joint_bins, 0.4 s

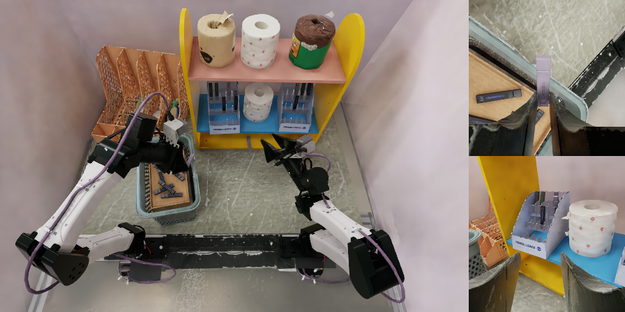R joints 19 56 14 61 -13 11, 294 -153 265, 79 52 33, 58 -81 -9, 46. L joints -27 63 70 -55 26 0, 200 121 250, 34 -66 -67, -67 -67 32, 13. Camera -178 -8 951, 51 -3 -86, -1 -100 3

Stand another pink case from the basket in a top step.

151 113 122 129 115 135 130 128 126 118 153 157 138 0
